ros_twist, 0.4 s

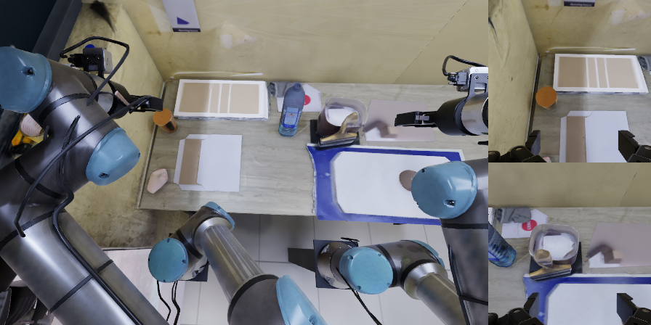R 368 -372 377, 43 -2 -90, -2 -100 1, 87. L 371 334 412, 47 -1 -88, 1 -100 2, 88. Camera 51 46 894, 35 4 -94, 4 -100 -2

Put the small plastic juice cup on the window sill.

right_twist: {linear: {x: -0.057, y: -0.169, z: -0.185}, angular: {x: 0.03, y: 0.24, z: -0.04}}
right_gripper: {position: 0.087}
left_twist: {linear: {x: 0.000, y: 0.000, z: 0.000}, angular: {x: 0.00, y: 0.00, z: 0.00}}
left_gripper: {position: 0.088}
